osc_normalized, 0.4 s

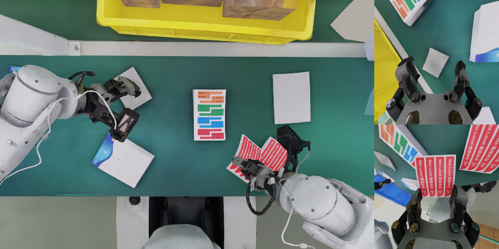R 240 -146 112, 6 41 -91, -62 -70 -36, 71. L 400 151 86, -11 -54 -83, -81 54 -24, 93. Camera 452 1 876, -13 0 -99, 0 -100 0

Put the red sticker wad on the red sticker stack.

[-0.069, -0.238, -0.146, -0.328, -0.101, 0.018, 0.17, 0.117, 0.008, -0.111, 0.242, -0.049, -0.201, -0.54]
